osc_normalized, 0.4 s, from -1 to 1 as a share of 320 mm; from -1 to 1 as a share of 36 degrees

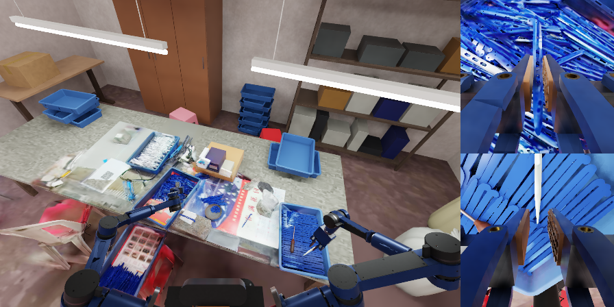R 317 -541 127, -7 12 -99, -87 -49 0, 17. L 753 305 65, 65 10 -75, 14 -99 -1, 9. Camera -105 -18 1298, 71 -3 -71, -1 -100 3

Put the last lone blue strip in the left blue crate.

[0.000, 0.000, 0.000, 0.000, 0.000, 0.000, 0.56, 0.000, 0.001, -0.001, -0.004, -0.004, -0.002, 0.30]
